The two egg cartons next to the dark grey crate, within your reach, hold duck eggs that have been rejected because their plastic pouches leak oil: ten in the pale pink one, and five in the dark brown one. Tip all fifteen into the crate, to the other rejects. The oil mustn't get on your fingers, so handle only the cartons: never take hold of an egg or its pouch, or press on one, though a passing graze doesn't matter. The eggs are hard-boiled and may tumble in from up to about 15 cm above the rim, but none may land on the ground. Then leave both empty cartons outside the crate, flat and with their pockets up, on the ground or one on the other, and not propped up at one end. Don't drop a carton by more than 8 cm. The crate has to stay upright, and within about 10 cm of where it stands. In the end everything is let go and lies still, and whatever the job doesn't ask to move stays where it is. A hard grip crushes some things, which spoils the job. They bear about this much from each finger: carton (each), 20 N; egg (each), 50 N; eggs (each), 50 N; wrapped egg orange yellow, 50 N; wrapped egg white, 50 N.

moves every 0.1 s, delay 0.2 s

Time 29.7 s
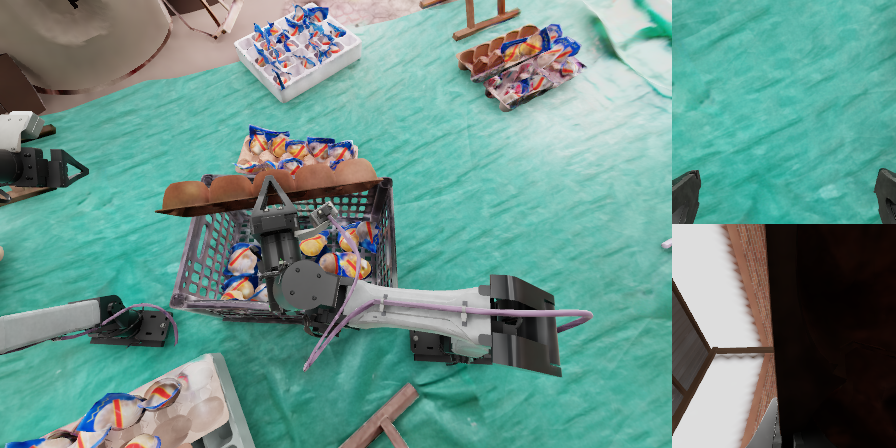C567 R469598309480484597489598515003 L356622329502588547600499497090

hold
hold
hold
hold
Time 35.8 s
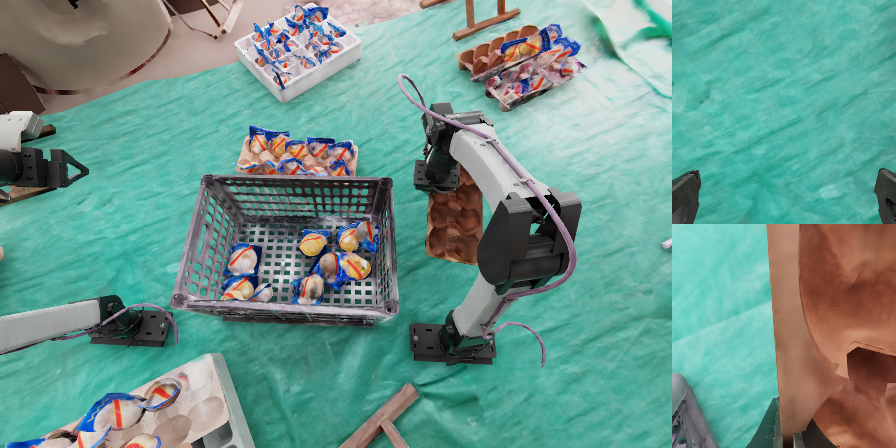C567 R555670340507600503599494484003 L356622329502588547600499497090

R516528506497498490500
R516523505499498490500
R516522505498498491500
R516522504498498491500
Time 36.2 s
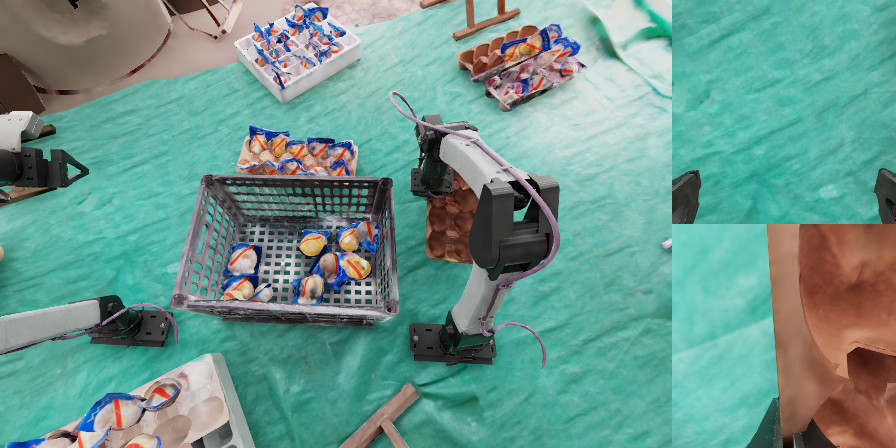C567 R557681342513599499598487487003 L356622329502588547600499497090

R515519503498498492500
R514511501499499492500
R513508501499499493500
R513508500498499493500
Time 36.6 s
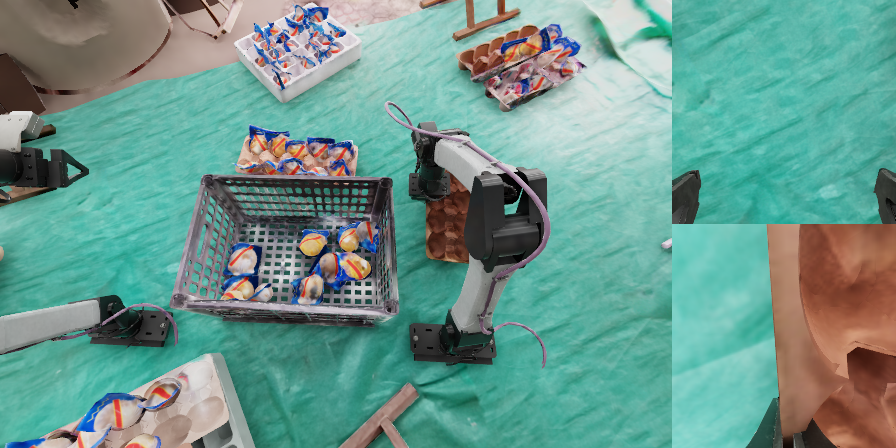C567 R558688343516599498598484489003 L356622329502588547600499497090

R512510499498499493500
R512511498497500493500
R512507498498500493500
R512506498498500493500
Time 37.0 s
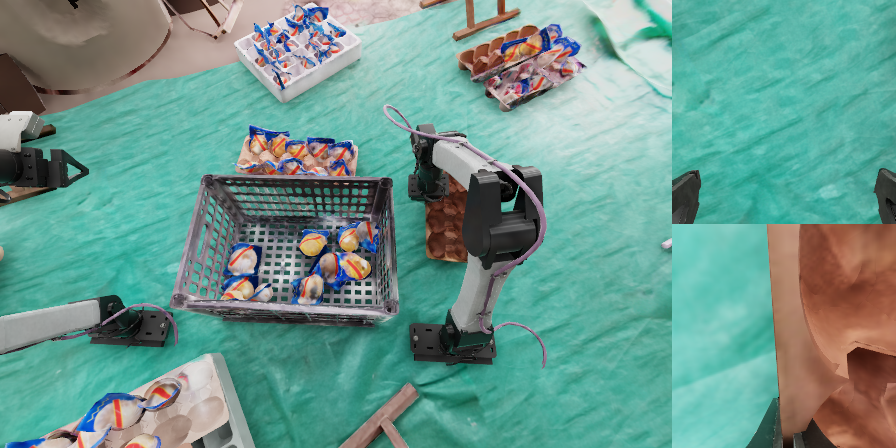C567 R559690344517598498598482490003 L356622329502588547600499497090

R511506498498499494500
R511506498498499494500
R510505498498499494500
R510504498498500495500
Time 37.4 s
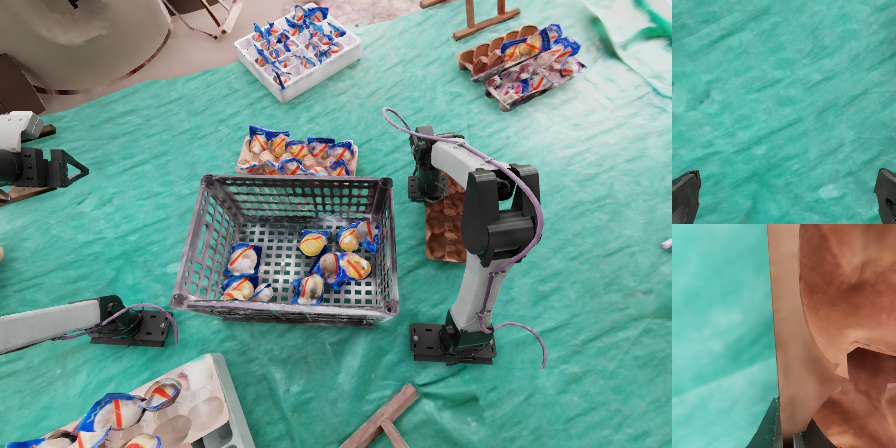C567 R559692344519598497598481490003 L356622329502588547600499497090

R510503498498500495500
R509502498499500495500
R509502499499500495500
R508501499499500496500
